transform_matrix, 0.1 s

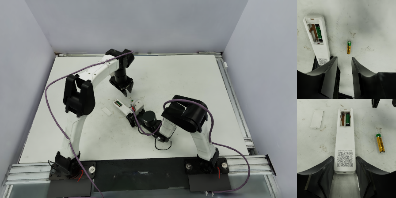R 281 50 18, 68 69 -24, 71 -70 0, 36. L 383 68 81, 6 5 -100, 74 -68 1, 28. Camera -185 -26 867, 55 -2 -83, -4 -100 1
right matrix: 0.164 0.711 0.683 0.281 0.170 -0.703 0.691 0.050 0.972 0.003 -0.236 0.018; gripper: 0.036
left matrix: 0.673 0.737 0.065 0.383 0.735 -0.676 0.052 0.068 0.082 0.013 -0.997 0.081; gripper: 0.028

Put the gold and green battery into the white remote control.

right matrix: 0.163 0.711 0.684 0.281 0.169 -0.704 0.690 0.050 0.972 0.003 -0.235 0.018; gripper: 0.000
left matrix: 0.687 0.720 -0.100 0.378 0.712 -0.694 -0.106 0.048 -0.145 0.002 -0.989 0.073; gripper: 0.030
